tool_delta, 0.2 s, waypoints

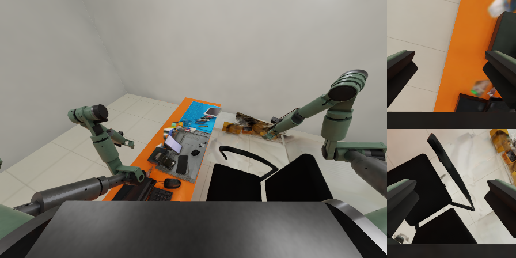R 428 474 413, -6 94 33, 74 -18 65, 72. L -434 584 400, 2 97 25, 99 1 -12, 72. Base. Camera 753, 0 73 69, 100 1 0

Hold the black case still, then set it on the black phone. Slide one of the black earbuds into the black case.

R533481524507508494489 L516545492493502524498 B500500500
